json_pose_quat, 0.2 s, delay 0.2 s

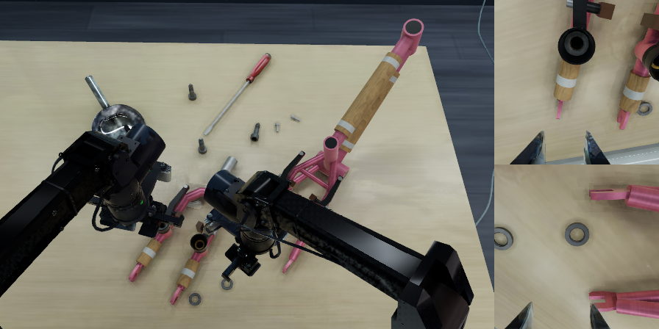R 238 -29 83, 0 0 -100, 75 -66 0, 39. L 268 182 137, -1 1 -100, -26 -97 -1, 28. Camera -11 -6 849, 50 0 -86, 0 -100 0
{"right": {"position": [0.238, -0.029, 0.083], "rotation": [0.001, 0.911, 0.413, -0.003], "gripper": 0.039}, "left": {"position": [0.268, 0.182, 0.137], "rotation": [0.005, -0.991, 0.131, 0.006], "gripper": 0.028}}

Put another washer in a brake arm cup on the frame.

{"right": {"position": [0.263, -0.017, 0.059], "rotation": [0.008, 0.916, 0.401, -0.012], "gripper": 0.038}, "left": {"position": [0.257, 0.186, 0.138], "rotation": [0.006, -0.991, 0.133, 0.009]}}
